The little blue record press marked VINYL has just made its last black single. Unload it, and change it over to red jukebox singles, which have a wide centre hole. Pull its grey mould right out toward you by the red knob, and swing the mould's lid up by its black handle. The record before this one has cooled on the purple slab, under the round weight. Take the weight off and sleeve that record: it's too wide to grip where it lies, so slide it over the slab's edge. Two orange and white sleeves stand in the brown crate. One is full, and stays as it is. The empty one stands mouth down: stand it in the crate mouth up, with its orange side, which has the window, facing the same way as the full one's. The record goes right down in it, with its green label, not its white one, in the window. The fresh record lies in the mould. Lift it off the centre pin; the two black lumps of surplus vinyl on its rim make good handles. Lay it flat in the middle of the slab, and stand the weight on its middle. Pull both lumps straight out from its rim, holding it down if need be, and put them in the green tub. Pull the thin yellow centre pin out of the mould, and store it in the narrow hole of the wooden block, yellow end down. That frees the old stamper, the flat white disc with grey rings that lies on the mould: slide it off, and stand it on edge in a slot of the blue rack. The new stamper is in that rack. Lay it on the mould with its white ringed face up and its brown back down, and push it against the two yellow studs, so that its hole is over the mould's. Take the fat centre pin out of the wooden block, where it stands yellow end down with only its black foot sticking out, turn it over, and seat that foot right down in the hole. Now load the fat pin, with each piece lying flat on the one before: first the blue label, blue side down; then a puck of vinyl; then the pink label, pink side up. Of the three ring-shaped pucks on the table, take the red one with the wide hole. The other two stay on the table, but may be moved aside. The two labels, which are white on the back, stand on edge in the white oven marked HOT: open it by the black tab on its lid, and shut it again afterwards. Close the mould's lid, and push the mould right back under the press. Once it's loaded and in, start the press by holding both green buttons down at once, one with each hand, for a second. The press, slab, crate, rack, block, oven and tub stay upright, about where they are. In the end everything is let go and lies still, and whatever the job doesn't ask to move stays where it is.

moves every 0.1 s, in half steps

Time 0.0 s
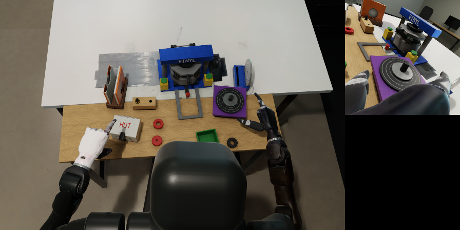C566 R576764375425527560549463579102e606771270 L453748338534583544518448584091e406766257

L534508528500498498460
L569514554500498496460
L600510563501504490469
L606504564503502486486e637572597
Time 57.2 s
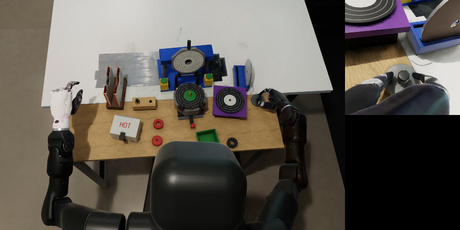C566 R598790397435570531536492593030e608751303 L422733380539544581474421555023e406764276

R502500500500500500505
hold
hold
hold
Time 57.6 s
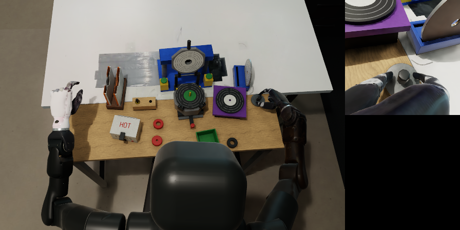C566 R598790397435570531536492593031e609751303 L422733380539544581474421555023e406764276

R518480493
R531462484
R501440488510490491500
R466424496519480483500
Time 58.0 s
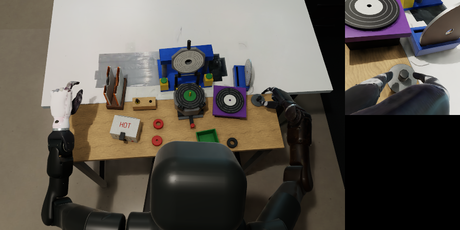C566 R599782395436571531531486594031e612750301 L422733380539544581474421555023e406764276

R434426500525470477500
R424434500527468475500
R422450498527466475500
R422462500529466474500
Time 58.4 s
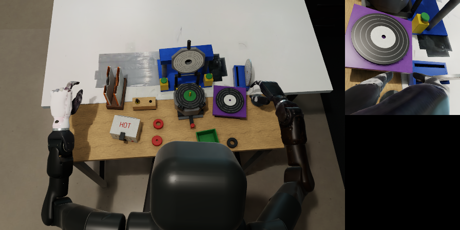C566 R584771395443576531504465594031e612750301 L422733380539544581474421555023e406764276

R420480500527466475500
R416492501527466475500
R412510503527466477500
R410522503527464477500
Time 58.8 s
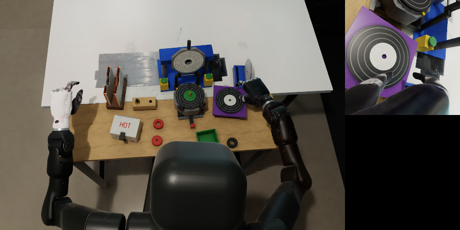C566 R570771396451580534474450582031e610751302 L422733380539544581474421555023e406764276

R442516501513478487500
R476506501502494500500
R498496504
R502496502e508492502
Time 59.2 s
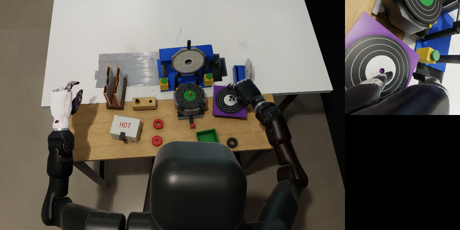C566 R564774396451581533467448579032e608752303 L422733380539544581474421555023e406764276

R502494502e508492502
R504496502
R502496502
R500498502
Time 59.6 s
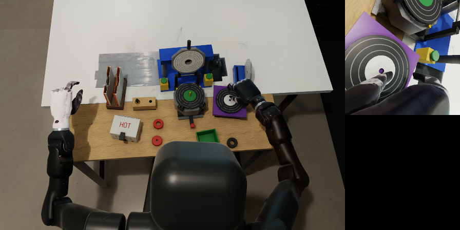C566 R564774396451581533467448579032e608751303 L422733380539544581474421555023e406764276

hold
hold
hold
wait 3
R500506502
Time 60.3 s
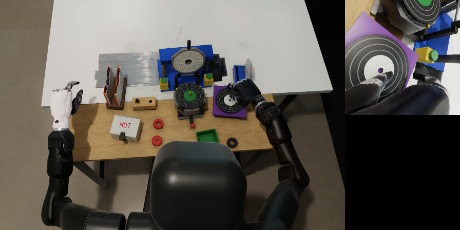C566 R564773396451580533468447579032e608751303 L422733380539544581474421555023e406764276

R500510504
R500514502
R498516500
R496516500e508490502
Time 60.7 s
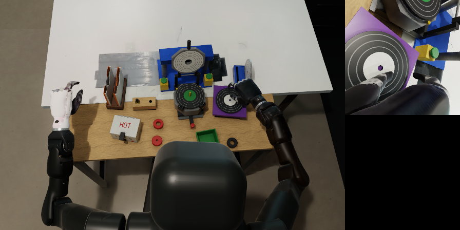C566 R564775397450580534469447579032e608751303 L422733380539544581474421555024e406764276

R496518498e510488501
R502514500
R506518500
R506516498
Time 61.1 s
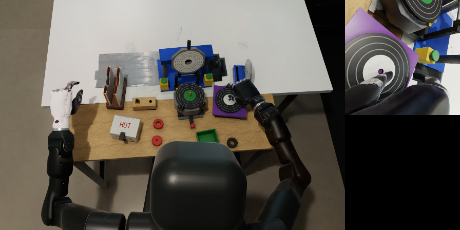C566 R563776397450579534468446578032e609750304 L422733380539544581474421555024e406764276

R500500500500500500500
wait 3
R502508498498500498500
R502514496496500496500
R500516494494500496500
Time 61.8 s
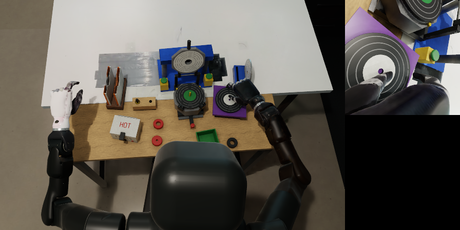C566 R564776397450579534468446578032e609749304 L422733380539544581474421555024e406764276

R502520492492500494500
R501518488494500494500e512492497
R501518482e516492493
R503518478
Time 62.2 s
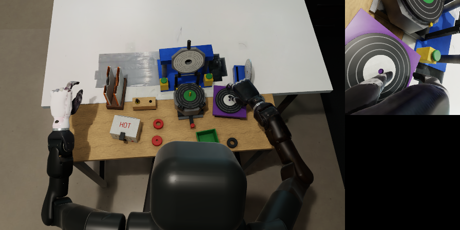C566 R563776397452581534467447578032e611748304 L422733380539544581474421555024e406764276

R501518478
R500518468
R500518460
R502520454
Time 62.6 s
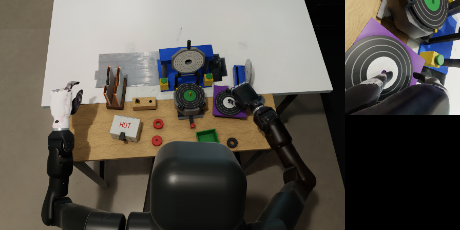C566 R563776392452581534467447578032e613749300 L422733380539544581474421555024e406764276

R502520454
R502520454
R502518454
R502518454
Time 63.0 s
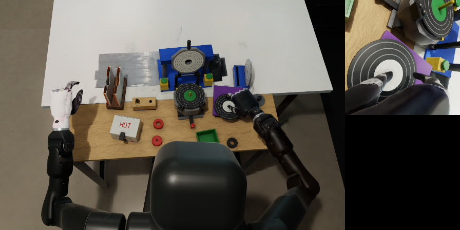C566 R562776384451581534467447578032e616751295 L422733380539544581474421555024e406764276

R502518454
R504518468
R505518482
R505518490
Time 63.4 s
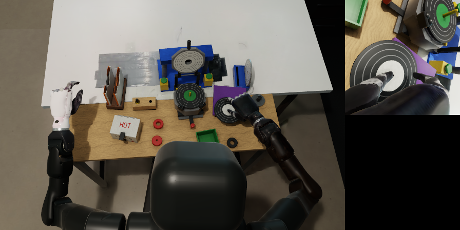C566 R561776380451580534467447578032e617752292 L422733380539544581474421555024e406764276

R506518492
R506518494
R506516494
R506516494
R506516496
R502504498498500500495
R500494500500500500495
R502478500
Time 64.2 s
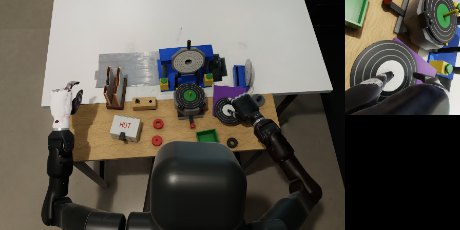C566 R562776380451581533467448579032e618752291 L422733380539544581474421555024e406764276

R500462500
R506442464518506503500
R510426427534510506500
R517448401542512508500
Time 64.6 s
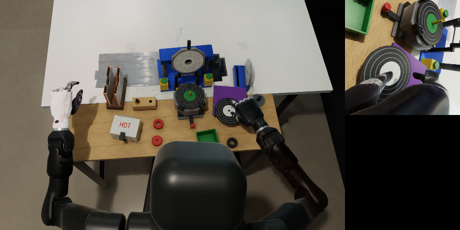C566 R563765372453574547471436572032e620754282 L422733380539544581474421555024e406764276

R524476397546516508500e490570348
R526520421547518510500e450588350
R517554445545518516500
R513596483539518516500
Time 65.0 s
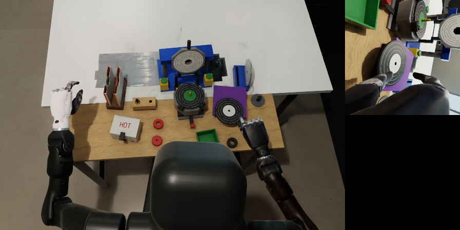C566 R569767362458549576481413545032e614767259 L422733380539544581474421555024e406764276

R513610517539518514500
R503574520521510511500e420548500
R491524511504504508500e456524504
R492480506508502506500
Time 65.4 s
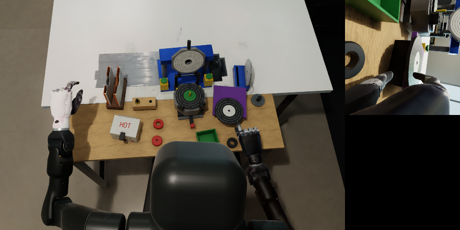C566 R570781363461540583487408538032e602775256 L422733380539544581474421555024e406764276

R496478506508500504500
R500480506506500502500
R500480506506500502500
R500486504
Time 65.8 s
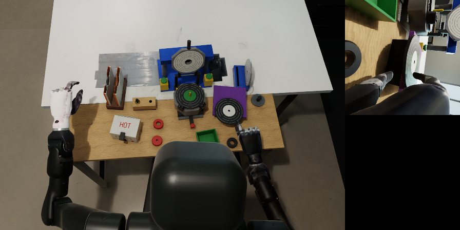C566 R570780363461539584487408537032e602775256 L422733380539544581474421555024e406764276

R498488504
R498494502
hold
hold
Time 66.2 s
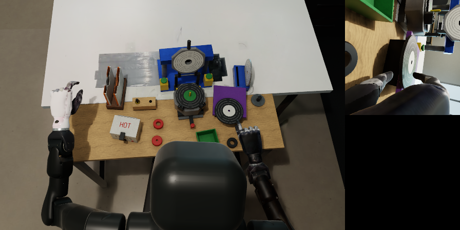C566 R570779364461537584487407535032e602775256 L422733380539544581474421555024e406764276

hold
R497504512
R493508524
R490512531
R484510531
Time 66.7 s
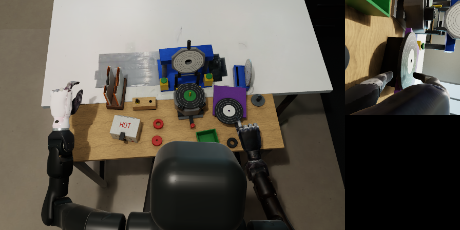C566 R570780367462536585488407535032e601775260 L422733380539544581474421555024e406764276

R485508519
R490504507
R494502500
R496504500e492504498
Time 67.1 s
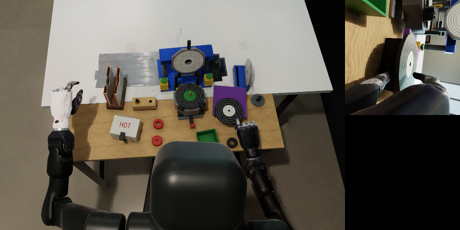C566 R569780370461536585489407534032e599776262 L422733380539544581474421555024e406764276

R496504500
R500506500
R500506498
hold
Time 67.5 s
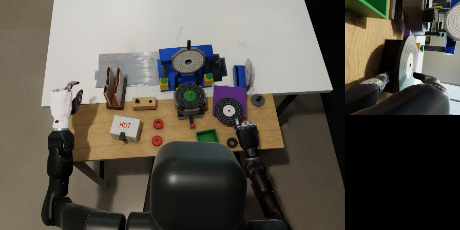C566 R568780370461536585488407534032e598776262 L422733380539544581474421555024e406764276

hold
hold
R500502500500500502470
R500502500500500502470
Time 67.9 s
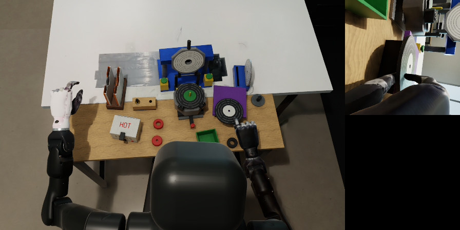C566 R568780370460536585488407534007e598776262 L422733380539544581474421555024e406764276

hold
hold
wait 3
R502490500
R502478500
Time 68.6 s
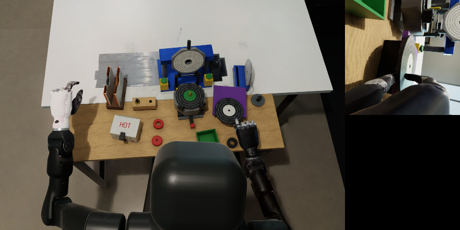C566 R567779370460536584488407534007e598776262 L422733380539544581474421555024e406764276

R502458500
R502442498
R502428498
R504426500
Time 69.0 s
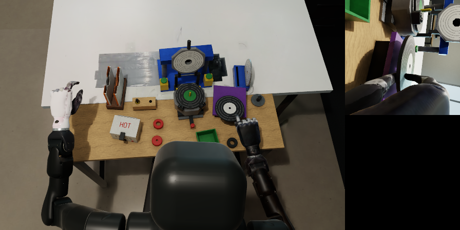C566 R567772370460538583488408537007e600775262 L422733380539544581474421555024e406764276

R502448500
R502470500e496502500
R502484502e492504500
R500486500
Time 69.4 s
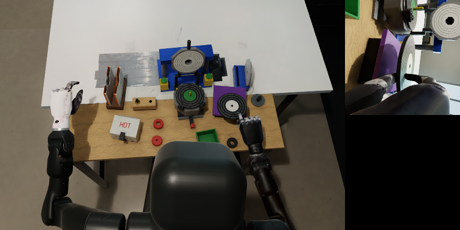C566 R568768370461537584488407536007e601775262 L422733380539544581474421555024e406764276

R496488498
R498488500
R498490500
R498494500
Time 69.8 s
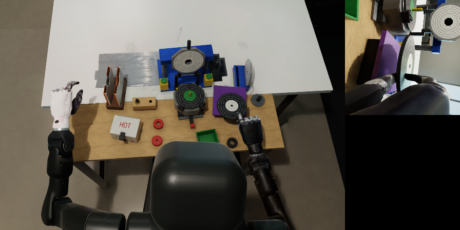C566 R568767370460537584488407535007e601775262 L422733380539544581474421555024e406764277

R500496500
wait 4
R462474496502492508499 L525482515517506513500
R424448494507486514499 L550466529533514524500
R399430493511482519499 L568458532537520526500
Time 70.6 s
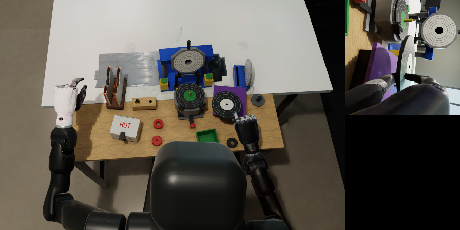C566 R559761369454532583491406532007e598776264 L429728382540535585488411543024e407763281

R394430494509480522499 L570458530537520526500
R396430494509480522499 L575454522538522528500
R398428493511480521499 L579454516536522530500
R398426493509480522499 L584452503532524530500e483452551
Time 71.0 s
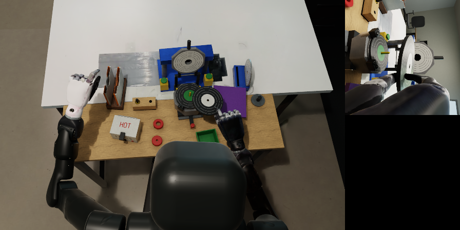C566 R540748367441521578499403525007e588779270 L444720385547522585512402518024e409760291

R396426494509480522499e424510540 L590450495530526530500e475442549
R395424492511480521499e418508540 L593458483526528535500
R393426492509480522499 L595460475520528531500
R391426490509480522499 L598470467511528523500
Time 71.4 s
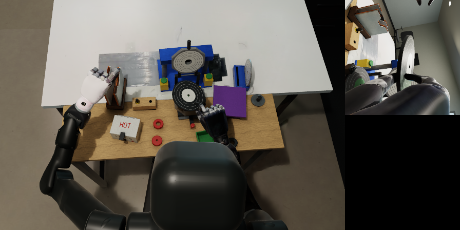C566 R521735366430508571510403521007e575780277 L462713381559520578533406499024e406751299

R391424490511480521499 L600478459507530520500e486452531
R432450496507486514499 L602498456497532512500e487456527
R472476500504494506499 L598508459490532509500
R494494500 L596526465482532499500
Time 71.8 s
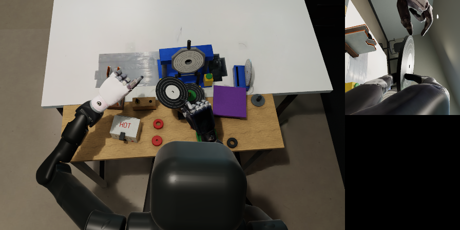C566 R509728365424500565515403518007e566779282 L480713373573526563539408494024e406746305

L599542471475534491500
L563534483484522493500e519502521
L526514495494508496500e501490510
L498500504
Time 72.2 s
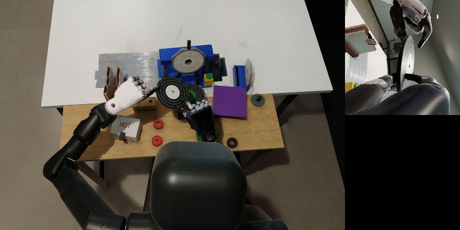C566 R509728365424500565515403518007e566779282 L491718369582529550535406497024e410747308

L496498504
L498502504
L498502504
hold
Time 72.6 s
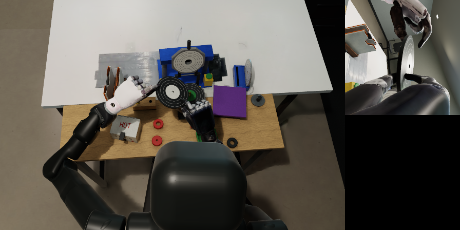C566 R509727365424500565515403518007e566779282 L491718369581529550535406498024e410747308

hold
hold
L511504509
L523510517500500496500
L531510518
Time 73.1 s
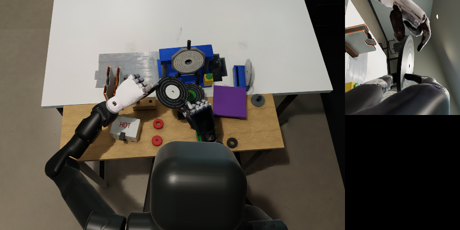C566 R509727365424500565515403518007e566779282 L493719372581528551533406498024e411747310

L535512514e513482525
L523504509e499476520
L510502501
hold
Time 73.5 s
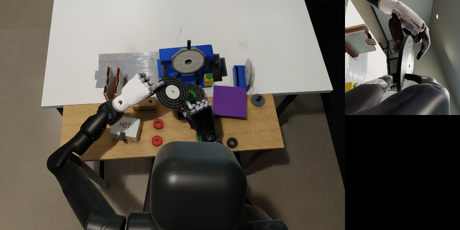C566 R509727365424500565515403518007e566779282 L496720373582527551533406498024e413745313

hold
hold
L500500500500500502473
L500500500500500502473
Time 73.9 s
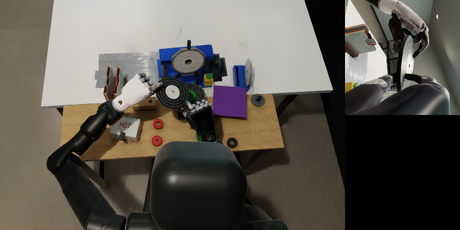C566 R509727365424500565515403518007e566779282 L496720373582527551533406498008e413745313

hold
hold
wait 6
R500500500498500500529
R500500500500500500529
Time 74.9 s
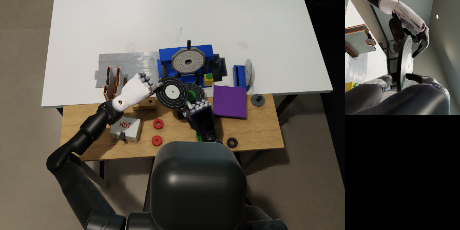C566 R509727365424500565515403518016e566779282 L496720373582528551534406498005e413745313

R500500500500500500515
R500500500500500500505
hold
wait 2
R512502491
